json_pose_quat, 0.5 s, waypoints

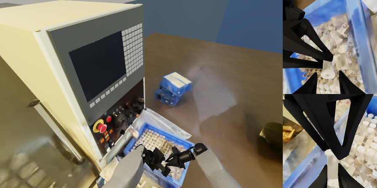R 517 -72 195, -9 86 -50, 100 6 -7, 15. L 516 -42 216, 17 -55 -82, -58 62 -53, 32. Base. Camera 155 61 1049, 76 1 -65, -1 -100 -3
{"right": {"position": [0.517, -0.072, 0.195], "rotation": [0.384, -0.608, -0.617, -0.319], "gripper": 0.015}, "left": {"position": [0.516, -0.042, 0.216], "rotation": [0.013, 0.319, -0.899, 0.300], "gripper": 0.032}, "base": [0.000, 0.000, 0.000]}

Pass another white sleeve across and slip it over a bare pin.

{"right": {"gripper": 0.010}, "left": {"position": [0.517, -0.046, 0.211], "rotation": [0.014, 0.317, -0.900, 0.298], "gripper": 0.020}}
